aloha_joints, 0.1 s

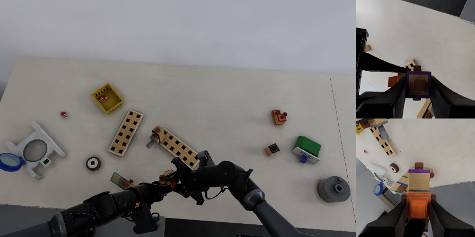R joints 35 84 -46 59 44 35, 190 -13 165, 2 72 -69, -66 -51 -55, 31. L joints -58 72 -40 1 27 105, 164 20 172, 30 -50 -81, -16 81 -56, 31. Camera 71 -36 966, 39 2 -92, 6 -100 0
[-1.020, 1.262, -0.706, 0.018, 0.464, 1.833, 0.31, 0.618, 1.470, -0.809, 1.021, 0.768, 0.608, 0.31]

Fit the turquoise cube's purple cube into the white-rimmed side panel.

[-1.020, 1.262, -0.703, 0.018, 0.457, 1.833, 0.00, 0.617, 1.470, -0.809, 1.020, 0.768, 0.608, 0.00]
